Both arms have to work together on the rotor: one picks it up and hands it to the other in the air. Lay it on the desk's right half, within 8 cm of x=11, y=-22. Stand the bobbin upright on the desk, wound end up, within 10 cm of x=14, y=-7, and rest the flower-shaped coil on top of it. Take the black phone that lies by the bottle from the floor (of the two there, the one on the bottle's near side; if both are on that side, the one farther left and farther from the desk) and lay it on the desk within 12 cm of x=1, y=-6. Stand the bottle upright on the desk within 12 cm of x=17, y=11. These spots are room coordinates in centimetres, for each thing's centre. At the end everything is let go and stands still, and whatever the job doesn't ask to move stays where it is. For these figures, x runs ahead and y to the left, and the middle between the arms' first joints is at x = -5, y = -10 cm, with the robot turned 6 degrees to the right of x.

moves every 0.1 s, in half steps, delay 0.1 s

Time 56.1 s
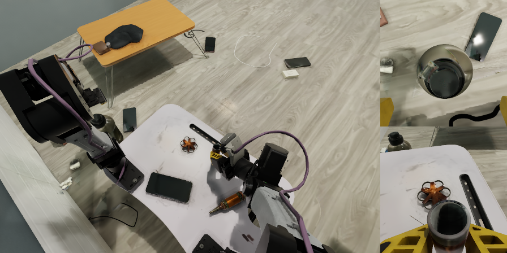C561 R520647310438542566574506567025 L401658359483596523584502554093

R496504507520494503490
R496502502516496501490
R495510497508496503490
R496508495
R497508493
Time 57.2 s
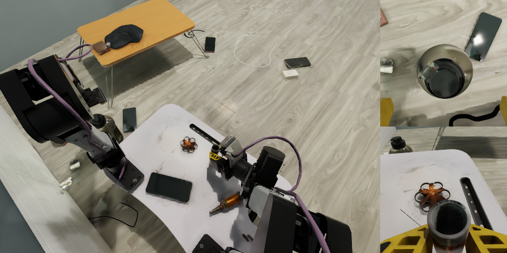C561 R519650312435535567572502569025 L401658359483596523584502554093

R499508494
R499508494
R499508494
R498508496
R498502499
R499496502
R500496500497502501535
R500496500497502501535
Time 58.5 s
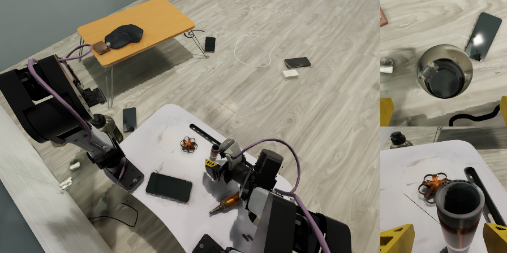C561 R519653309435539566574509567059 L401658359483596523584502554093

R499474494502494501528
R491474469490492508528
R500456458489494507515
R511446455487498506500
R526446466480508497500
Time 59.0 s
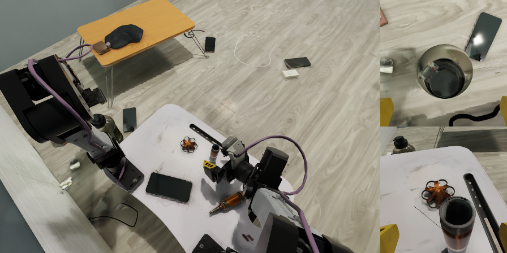C561 R521646308435539566573508567087 L401658359483596523584502554093

R534456476475518491500
R522480483458526481500
R515504488445534471500
R492518495433534463500
R473524497428534460500
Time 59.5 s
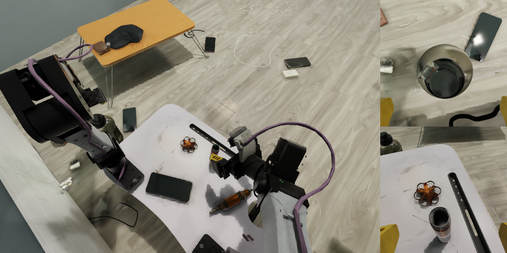C561 R524635308451557565582506557087 L401658359483596523584502554093

R467530500425534458500
R471534501423536457500
R474544505420538457500
R475550506420536457500
R474556507426534461500
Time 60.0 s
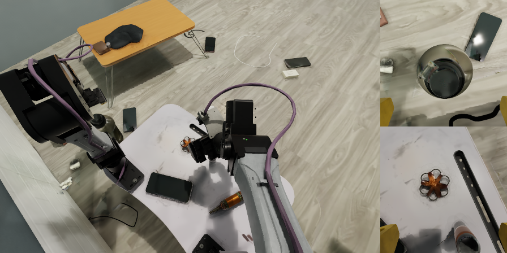C561 R512635314471586543588506547087 L401658359483596523584502554093

R473562509430530461500
R478566505437526465500
R481566504444522470500
R487556501454518476500
R489546503463514479500
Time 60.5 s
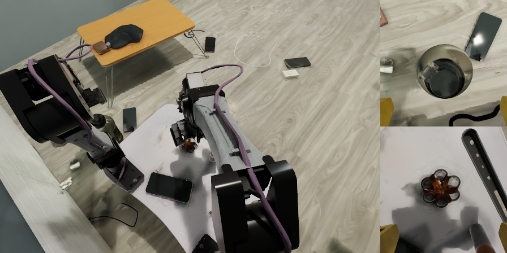C561 R502646323492599509595504532087 L401658359483596523584502554093

R495534497472508485500
R497526493480506487500
R504520486483502489500
R506514483486502492500
R506514483488500493500
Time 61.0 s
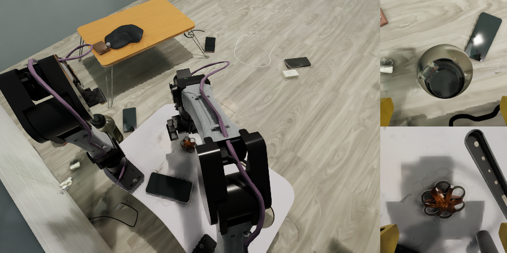C561 R500649326496600502596503528087 L401658359483596523584502554093

R506514483490500494500
R507514485490498494500
R507514485490498494500
R506512487492498495500
R504508490494498494500
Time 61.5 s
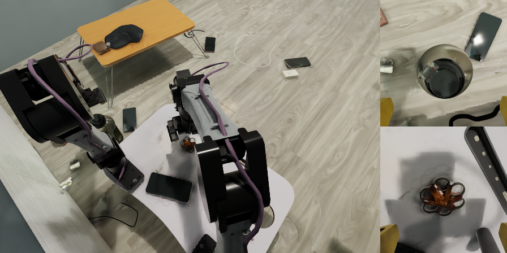C561 R500651325498600498596502527087 L401658359483596523584502554093

R501502494
hold
hold
hold
hold
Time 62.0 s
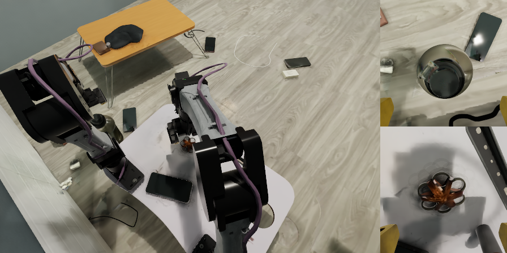C561 R500651324500600497596501528087 L401658359483596523584502554093

hold
R493514515507506504500
R488530528511512505500
R486556522510514504500
R487580506503514502500
R491584492497510501500
R494574491497506501500
R495550497
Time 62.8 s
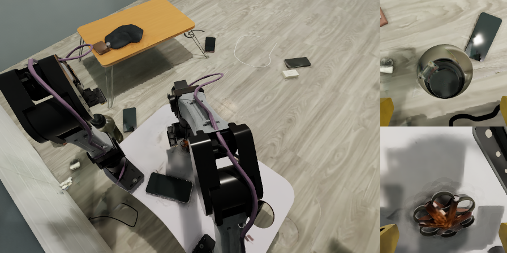C561 R499662325500600498597501523087 L401658359483596523584502554093

R497536498500504500500
R497522498
R497516498
R498510499
R499508497
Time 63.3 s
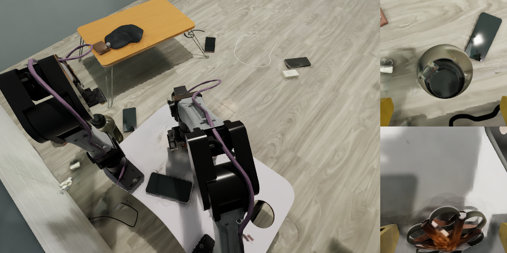C561 R499666324500600497598501521087 L401658359483596523584502554093

R499508497
R499508497
R500508496
R500508496
R499504497
hold
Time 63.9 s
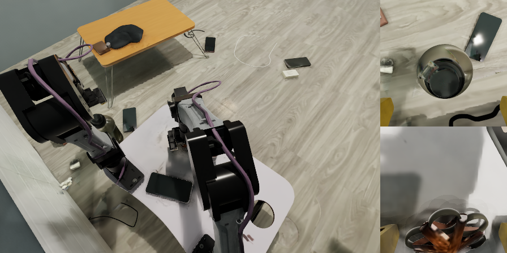C561 R499667324500600497598501521087 L401658359483596523584502554093

hold
hold
hold
R501502498499500502460
R501502498499500502460
R501500498499500502460
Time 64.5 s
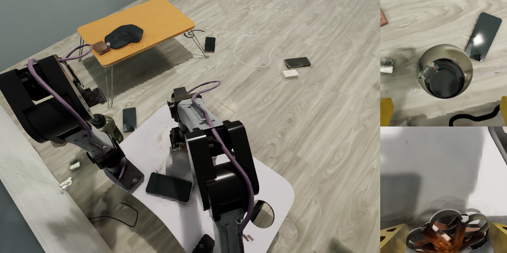C561 R499667324500600497598501521059 L401658359483596523584502554093

R501500498499500502460
R501500498499500502460
R501500498500498500460
R505486480492498497490
R511472464483498497490
R514432459483498497490
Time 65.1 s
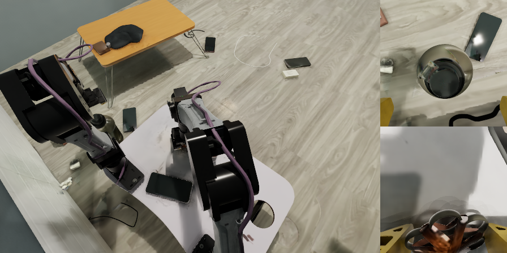C561 R499667324500600497598501521059 L401658359483596523584502554093

R515392465486498496490
R515354479
R518328486503496502490
R527324486510494504490
R533332488511494505490
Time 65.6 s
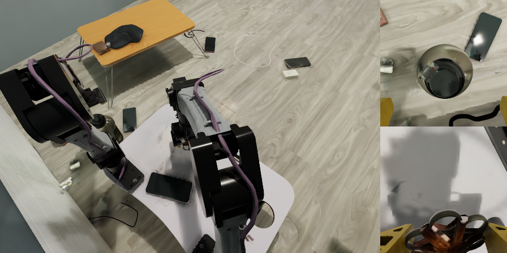C561 R501648320501600491598501522059 L401658359483596523584502554093

R549364479512494503490
R561388467511494502490
R572420448506496501490
R576438442
R568458441502498501490
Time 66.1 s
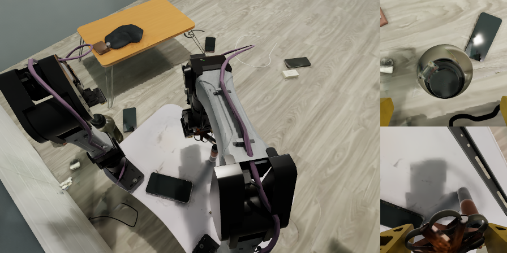C561 R512631316500600496598501521059 L401658359483596523584502554093

R555466449502500501490
R536470466
R523472474
R512474484506498501490
R506476487506498501490
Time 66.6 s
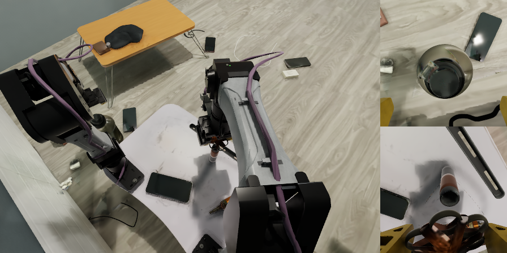C561 R520629310500600495598501520059 L401658359483596523584502554093

R504476490506498501490
R503474492507498500490
R503474492507498500490
R504474493507498500490
R504478493
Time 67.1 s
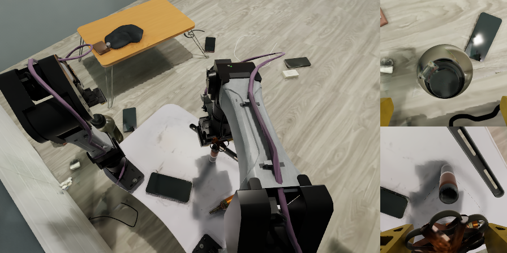C561 R520628310500600496598501520059 L401658359483596523584502554093

R503486495
R502496497
hold
hold
hold
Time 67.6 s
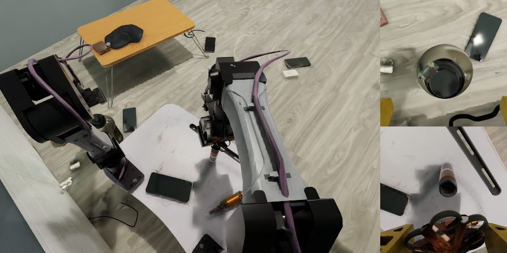C561 R520626309500600498598501521059 L401658359483596523584502554093

R500512504496500495490
R500524507493500489490
R500544512488500481490
R500558514484500476490
R498556515488500478490
R499550513491502480490
R501542513494502482490
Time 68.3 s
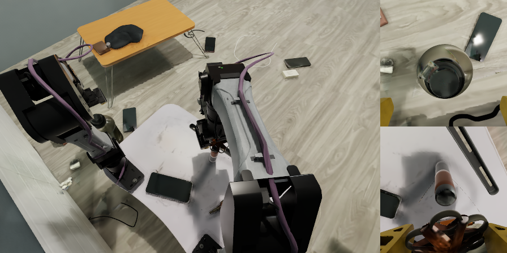C561 R521633310510599491597493523059 L401658359483596523584502554093

R501540513495504485490
R501536510495502490490
R500534507496502491490
R499532506497502493490
R497534505499502494490
